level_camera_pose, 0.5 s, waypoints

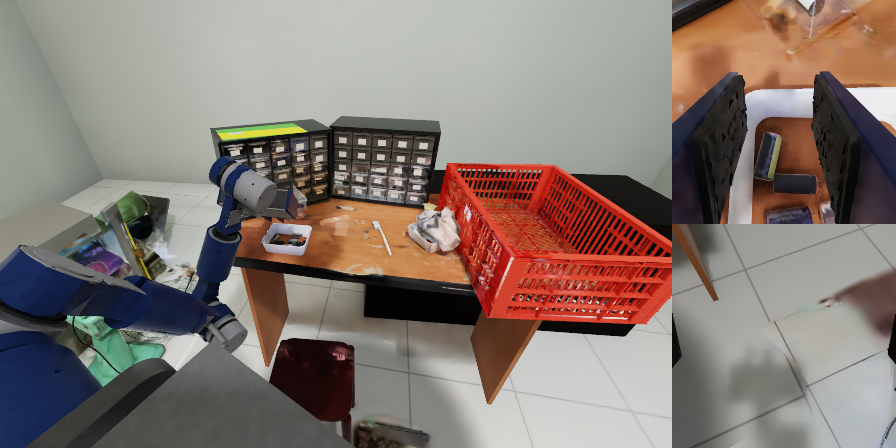R 605 752 162, 40 68 62, 83 1 -56, 86. L -162 407 649, 7 72 69, 99 3 -13, 27. Base. Head 33 34. Camera 487, 0 55 83, 100 0 0
R651688291540568562583501444086 L460602412507572569599503487027 B500500500 E500500

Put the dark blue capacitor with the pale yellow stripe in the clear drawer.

L459617414508570571599504485026
